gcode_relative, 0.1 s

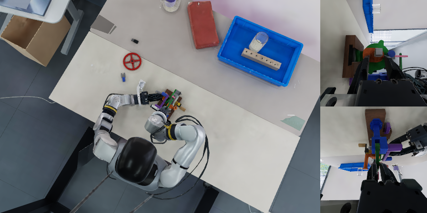R 265 -7 151, 61 -8 -79, 15 99 1, 7. L 324 44 76, 52 -86 -1, -3 -3 100, 33. Camera 49 -72 1468, 16 7 -98, 40 -91 0

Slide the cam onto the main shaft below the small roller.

T1 G91 G1 X0.0 Y0.0 Z0.0 A0.0 B0.0 C0.0 S0.0
T2 G91 G1 X-1.1 Y1.7 Z0.0 A0.0 B0.0 C0.0 S33.4
